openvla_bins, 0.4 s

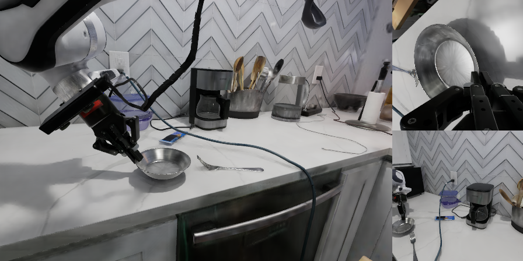R -146 63 495, 56 80 24, -83 51 23, 3. Camera 269, 5 -95 -31

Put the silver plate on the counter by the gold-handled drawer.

127 134 130 128 128 128 0
